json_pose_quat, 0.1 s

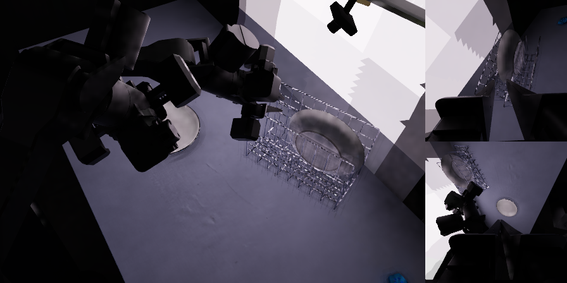R 306 -35 335, 47 36 -80, -88 17 -44, 0. L 591 -10 188, 77 -27 -58, -61 -59 -52, 21. Camera 159 -441 791, 34 54 -77, 84 -54 0
{"right": {"position": [0.306, -0.035, 0.335], "rotation": [0.313, -0.642, 0.700, -0.028], "gripper": 0.000}, "left": {"position": [0.591, -0.010, 0.188], "rotation": [0.081, -0.771, 0.444, -0.450], "gripper": 0.021}}

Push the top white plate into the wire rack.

{"left": {"position": [0.591, 0.003, 0.197], "rotation": [0.085, -0.774, 0.437, -0.450], "gripper": 0.000}}
